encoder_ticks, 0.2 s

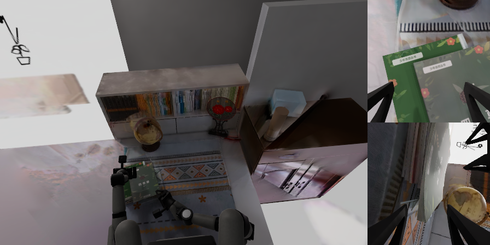R joints -13 28 -68 -101 -69 22 -2, 403 125 75, 68 66 -31, 22 22 95, 51. L joints -3 17 13 -115 5 75 -20, 545 313 128, 64 -6 -77, -4 -100 5, 90. Camera -113 -13 1204, 70 -4 -71, -8 -100 -3
1904,2362,1270,896,1266,2302,2026,51,2012,2246,2191,740,2110,2900,1818,90

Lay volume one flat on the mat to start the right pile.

1904,2362,1270,895,1265,2302,2026,50,1998,2270,2195,742,2114,2885,1797,89
